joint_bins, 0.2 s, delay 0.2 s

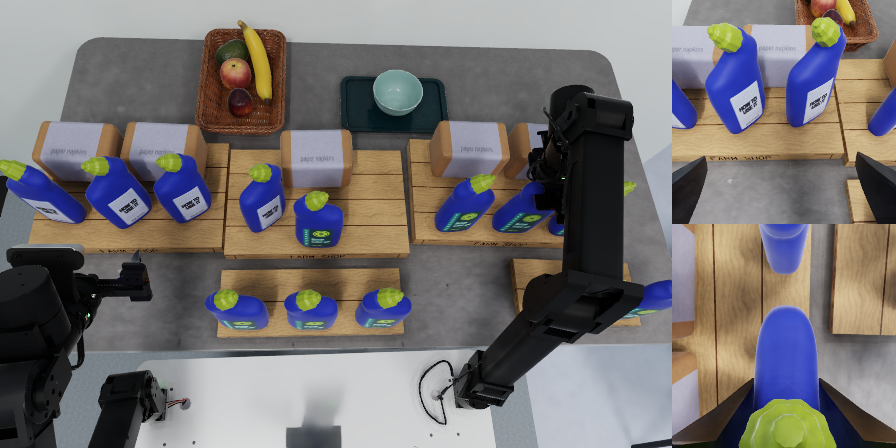R joints -14 106 111 -90 14 78, 334 -424 210, 1 -25 -97, -100 4 -2, 36. L joints 4 38 66 -65 5 3, 197 300 293, 78 -1 -62, -1 -100 -1, 87. Camera -7 8 932, 37 -7 -93, -4 -100 6

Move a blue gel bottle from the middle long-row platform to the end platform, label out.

128 128 128 128 128 128 0 128 128 128 128 128 128 255
